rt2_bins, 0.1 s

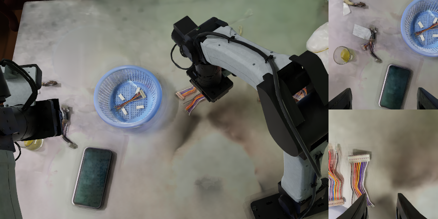R 319 -137 67, -7 -3 -100, -94 -34 7, 31. L 303 230 273, 42 -1 -91, -19 -98 -7, 66. Camera 2 -2 864, 37 -1 -93, -30 -95 -11

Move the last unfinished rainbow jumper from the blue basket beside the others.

0 126 121 131 127 127 129 173 132 123 122 130 130 123 124
